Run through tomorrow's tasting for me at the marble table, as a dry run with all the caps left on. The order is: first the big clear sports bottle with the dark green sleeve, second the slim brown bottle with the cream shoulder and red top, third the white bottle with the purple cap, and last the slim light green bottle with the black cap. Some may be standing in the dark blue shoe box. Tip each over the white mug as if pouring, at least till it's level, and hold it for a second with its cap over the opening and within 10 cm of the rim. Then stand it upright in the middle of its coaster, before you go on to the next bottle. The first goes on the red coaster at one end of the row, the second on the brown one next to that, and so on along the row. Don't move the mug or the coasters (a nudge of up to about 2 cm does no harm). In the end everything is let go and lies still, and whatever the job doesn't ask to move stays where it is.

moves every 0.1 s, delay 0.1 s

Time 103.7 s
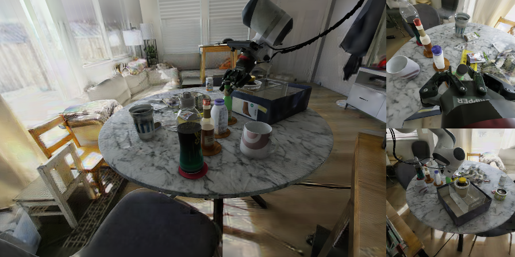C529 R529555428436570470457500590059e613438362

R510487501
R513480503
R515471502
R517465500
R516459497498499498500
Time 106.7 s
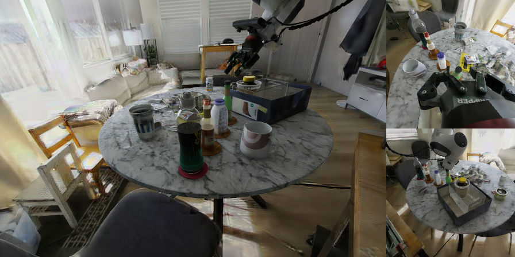C529 R534538430436571470457500590065e619431356

done
